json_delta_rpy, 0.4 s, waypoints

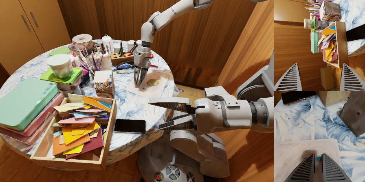R 514 -160 37, 10 40 -91, 97 -25 -1, 22. L 367 255 289, 94 0 -33, -33 2 -94, 119. Camera 373 533 668, 15 -69 -70, -98 -21 0

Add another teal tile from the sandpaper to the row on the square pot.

{"right": {"position": {"x": 1.2, "y": -0.2, "z": -16.2}, "rotation": {"roll": 0.0, "pitch": -0.1, "yaw": -0.2}, "grip": 0.20}}
